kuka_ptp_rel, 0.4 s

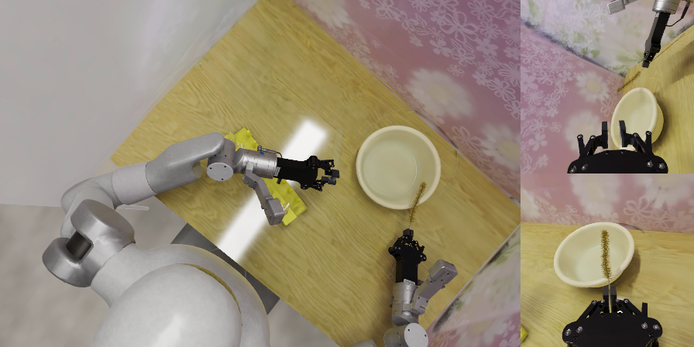R joints -19 7 30 -116 5 39 50, 411 -300 147, 82 37 -43, 32 -93 -20, 3. L joints -3 27 30 -117 25 -5 -32, 390 -56 248, 49 -86 -15, -58 -19 -79, 17. Camera 216 13 1214, 8 7 -99, 62 -79 0

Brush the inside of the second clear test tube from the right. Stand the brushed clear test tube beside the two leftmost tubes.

R: PTP_REL {A1 -7.05, A2 -1.84, A3 2.03, A4 -5.69, A5 4.56, A6 -0.21, A7 2.45}
R: GRIP(0.0)
L: PTP_REL {A1 -7.27, A2 -3.60, A3 6.78, A4 7.13, A5 16.15, A6 -3.37, A7 5.16}
L: GRIP(0.0)
